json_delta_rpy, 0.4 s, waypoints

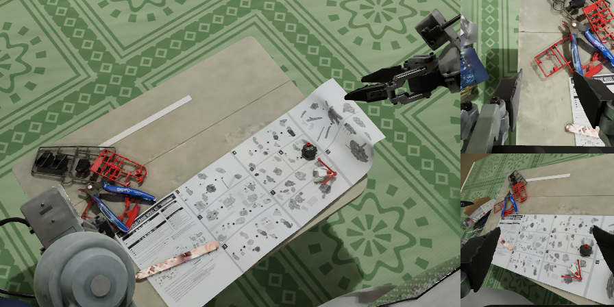R 372 -221 212, 54 67 -52, 38 -74 -56, 83. L 420 221 116, 53 0 -85, 4 -100 2, 47. Camera 52 183 950, 39 -23 -89, -51 -86 0

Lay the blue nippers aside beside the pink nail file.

{"right": {"position": {"x": 25.1, "y": 32.9, "z": 7.9}, "rotation": {"roll": 12.7, "pitch": 5.4, "yaw": 4.9}}, "left": {"position": {"x": 44.3, "y": -41.4, "z": -29.7}, "rotation": {"roll": 0.7, "pitch": 9.0, "yaw": 6.4}, "grip": 0.28}}
